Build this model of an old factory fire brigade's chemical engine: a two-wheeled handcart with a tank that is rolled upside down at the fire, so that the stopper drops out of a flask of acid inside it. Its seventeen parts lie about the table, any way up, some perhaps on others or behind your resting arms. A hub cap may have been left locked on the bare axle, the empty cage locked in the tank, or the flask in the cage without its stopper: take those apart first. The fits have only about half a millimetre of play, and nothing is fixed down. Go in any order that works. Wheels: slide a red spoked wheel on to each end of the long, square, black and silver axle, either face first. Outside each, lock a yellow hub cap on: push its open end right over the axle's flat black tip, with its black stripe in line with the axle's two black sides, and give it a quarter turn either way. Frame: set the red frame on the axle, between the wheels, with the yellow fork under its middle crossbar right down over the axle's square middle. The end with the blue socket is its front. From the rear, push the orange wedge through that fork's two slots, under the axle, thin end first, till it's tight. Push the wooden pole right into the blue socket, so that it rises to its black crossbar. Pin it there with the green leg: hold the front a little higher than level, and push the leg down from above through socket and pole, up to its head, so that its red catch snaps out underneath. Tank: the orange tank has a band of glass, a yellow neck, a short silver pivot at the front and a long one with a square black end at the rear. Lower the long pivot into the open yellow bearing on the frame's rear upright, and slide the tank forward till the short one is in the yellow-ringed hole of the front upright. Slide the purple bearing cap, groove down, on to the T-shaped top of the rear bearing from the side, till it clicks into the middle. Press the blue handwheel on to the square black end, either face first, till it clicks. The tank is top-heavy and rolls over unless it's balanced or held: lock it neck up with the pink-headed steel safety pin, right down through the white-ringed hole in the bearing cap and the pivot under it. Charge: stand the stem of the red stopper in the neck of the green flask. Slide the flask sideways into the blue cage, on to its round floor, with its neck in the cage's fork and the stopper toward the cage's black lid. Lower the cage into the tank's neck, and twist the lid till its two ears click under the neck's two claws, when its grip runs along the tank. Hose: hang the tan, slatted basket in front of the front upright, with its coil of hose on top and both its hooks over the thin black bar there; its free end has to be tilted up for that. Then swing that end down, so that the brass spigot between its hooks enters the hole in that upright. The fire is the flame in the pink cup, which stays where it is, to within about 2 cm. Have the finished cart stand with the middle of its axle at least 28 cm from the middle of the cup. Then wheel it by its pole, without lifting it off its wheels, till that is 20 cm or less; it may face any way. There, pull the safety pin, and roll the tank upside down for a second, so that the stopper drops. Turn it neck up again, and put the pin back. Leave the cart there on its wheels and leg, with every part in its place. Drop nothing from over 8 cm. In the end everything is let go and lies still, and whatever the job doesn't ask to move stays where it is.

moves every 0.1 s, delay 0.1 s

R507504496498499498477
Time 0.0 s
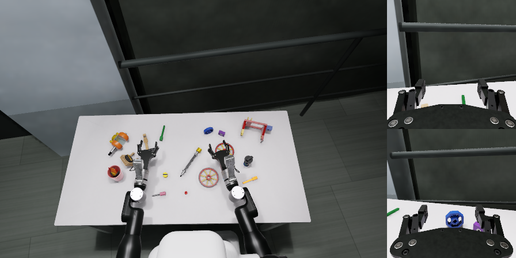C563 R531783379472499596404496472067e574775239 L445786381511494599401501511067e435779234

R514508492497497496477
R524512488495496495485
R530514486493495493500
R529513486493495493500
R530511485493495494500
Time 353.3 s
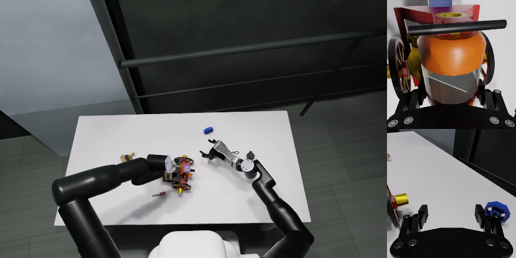C563 R518794381432535565434510426067e599758269 L485790346525594521490524403061e409689294

R511516526501517507500 L499502499
R512516527501518506500 L499502499
R510514526501518506500 L499502499
R508514522501516505500 L499502499
R504509515500510504500 L499502499
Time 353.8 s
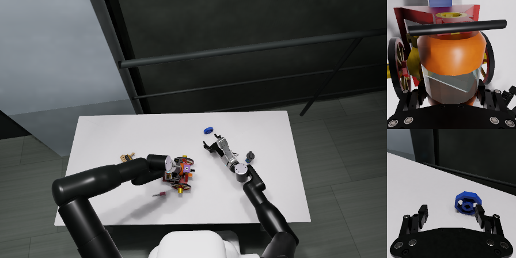C563 R524802395453527584414504450067e588765269 L485790346525594521490524403061e409689294

R503508512500507503500 L499502499
R504506514501507502500 L499502499
R502506512500506502500 L499502499
R501504510500505502500 L499502499
R501502509500504501500 L499502499
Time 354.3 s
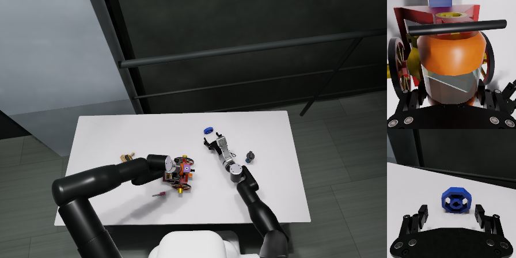C563 R525807400461526589408501460067e581767271 L485790346525594521490524403061e409689294

R500503508 L499502499
R499502507 L499502499
R498503506501501501500 L499502499
R497503506 L499502499
R498503504 L499502499
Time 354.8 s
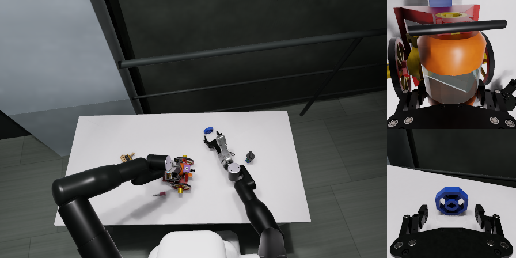C563 R525809403464525590407500462067e578767273 L485790346525594521490524403061e409689294

R499499503 L499502499
R498498501 L499502499
R498498501 L499502499
R498498501 L499502499
R498498501 L499502499
L499502499
L499502499
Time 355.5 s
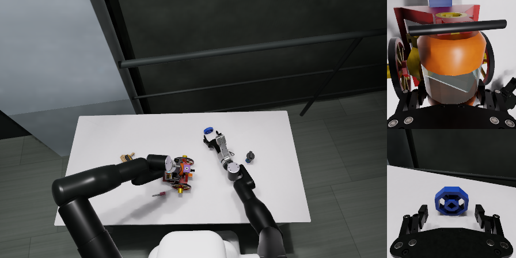C563 R525809403464525590407500462067e576767274 L485790346525594521490524403061e409689294

L499502499
L499502499
R498501504 L499502499
R497502508 L499502499
R496502511 L499502499
R497502510 L499502499
R497501509 L499502499
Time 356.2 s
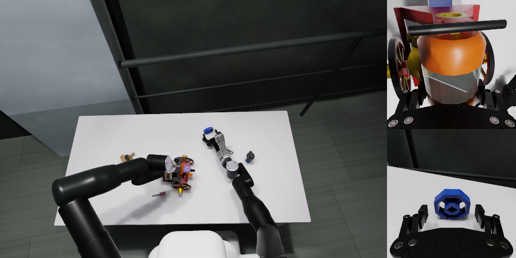C563 R524810407463525590407500462067e574766277 L485790346525594521490524403061e409689294

R497501508 L499502499
R498500504 L499502499
R499501504 L499502499
R499502506 L499502499
R498501506 L499502499
